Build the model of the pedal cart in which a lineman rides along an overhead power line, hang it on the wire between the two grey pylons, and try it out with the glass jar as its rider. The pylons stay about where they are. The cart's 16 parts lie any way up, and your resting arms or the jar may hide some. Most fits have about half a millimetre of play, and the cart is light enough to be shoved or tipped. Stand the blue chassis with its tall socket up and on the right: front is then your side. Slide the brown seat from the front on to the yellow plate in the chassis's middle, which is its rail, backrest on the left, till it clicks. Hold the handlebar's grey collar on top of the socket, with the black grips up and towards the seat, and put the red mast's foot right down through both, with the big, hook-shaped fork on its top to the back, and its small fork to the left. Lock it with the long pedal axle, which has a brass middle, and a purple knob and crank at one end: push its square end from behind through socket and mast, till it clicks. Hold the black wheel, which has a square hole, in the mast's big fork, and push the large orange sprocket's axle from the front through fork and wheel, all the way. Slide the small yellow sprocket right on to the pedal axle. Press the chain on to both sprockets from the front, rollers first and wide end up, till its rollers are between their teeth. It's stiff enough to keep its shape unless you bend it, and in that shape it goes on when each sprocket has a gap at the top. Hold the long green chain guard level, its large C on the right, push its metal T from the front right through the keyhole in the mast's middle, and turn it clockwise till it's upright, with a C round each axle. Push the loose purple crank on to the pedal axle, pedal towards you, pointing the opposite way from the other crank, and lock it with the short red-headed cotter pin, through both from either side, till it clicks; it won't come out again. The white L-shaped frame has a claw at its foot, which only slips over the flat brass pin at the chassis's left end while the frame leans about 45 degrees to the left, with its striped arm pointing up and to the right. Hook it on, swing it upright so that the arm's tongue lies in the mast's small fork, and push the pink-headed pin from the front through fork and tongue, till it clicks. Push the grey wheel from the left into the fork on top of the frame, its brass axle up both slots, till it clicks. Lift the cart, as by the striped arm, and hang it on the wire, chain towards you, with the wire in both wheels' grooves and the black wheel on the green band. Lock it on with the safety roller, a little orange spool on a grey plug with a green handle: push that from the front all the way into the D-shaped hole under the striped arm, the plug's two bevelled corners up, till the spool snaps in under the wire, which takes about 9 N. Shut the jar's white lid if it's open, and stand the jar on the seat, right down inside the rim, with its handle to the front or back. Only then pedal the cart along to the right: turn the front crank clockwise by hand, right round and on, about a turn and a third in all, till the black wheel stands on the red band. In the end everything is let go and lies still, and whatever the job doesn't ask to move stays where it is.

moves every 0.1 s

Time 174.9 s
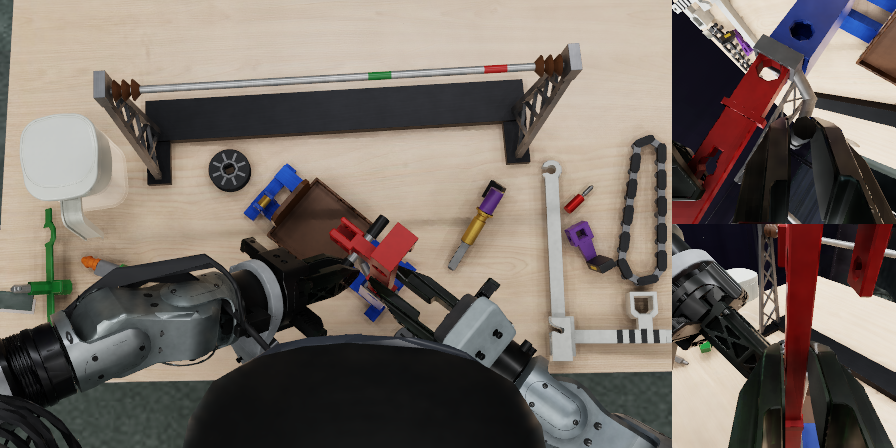C579 R509659273424511564564502577011e576630220 L503675275571563531432551553012e432626242

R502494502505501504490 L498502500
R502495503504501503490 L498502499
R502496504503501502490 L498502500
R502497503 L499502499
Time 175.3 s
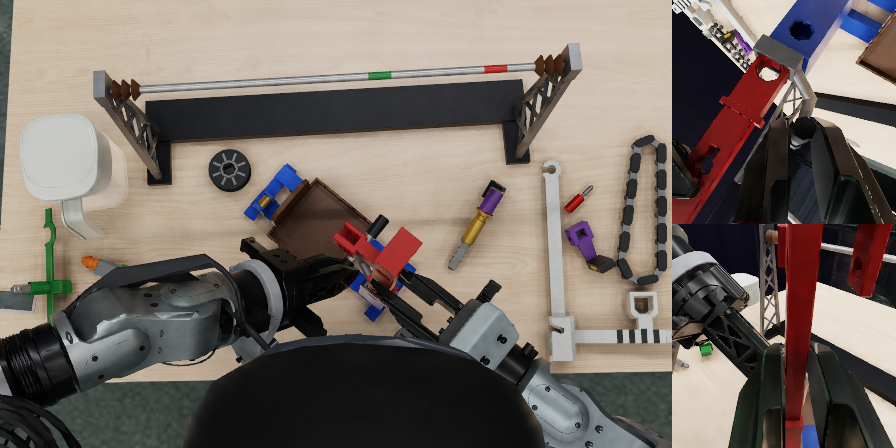C579 R509659272423508564564501577011e575630220 L503675275571563531432551553012e432626242

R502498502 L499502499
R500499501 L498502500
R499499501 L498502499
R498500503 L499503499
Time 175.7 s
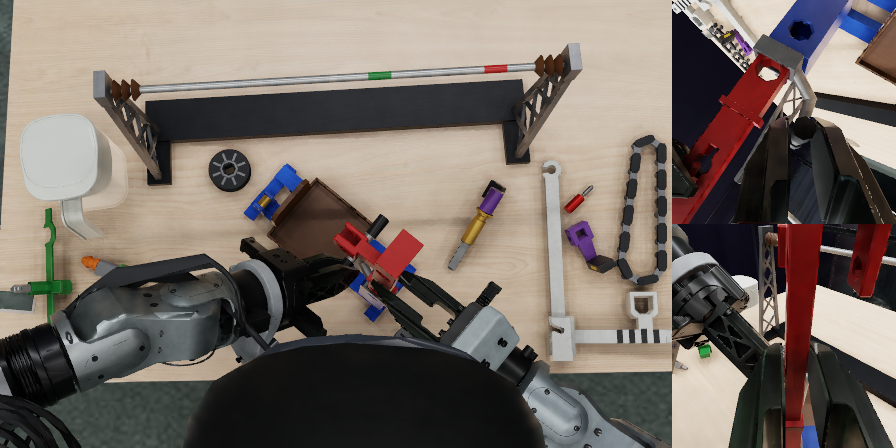C579 R509659272424506564564501576011e575631219 L503675275571563531432551553012e432626242

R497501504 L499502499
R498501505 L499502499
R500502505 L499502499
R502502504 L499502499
